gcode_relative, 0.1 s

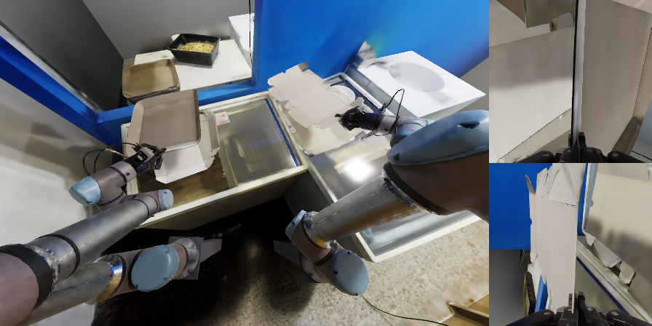R 654 -457 217, 62 69 -37, -23 -29 -93, 2. L 447 416 200, 82 -25 -51, 56 19 81, 3. Camera 99 15 749, 46 2 -89, 2 -100 -1

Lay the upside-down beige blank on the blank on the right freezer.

T1 G91 G1 X-2.5 Y-12.1 Z-16.2 A0.1 B0.2 C-0.9 S0.0
T2 G91 G1 X0.0 Y0.0 Z0.0 A0.0 B0.0 C0.0 S0.0
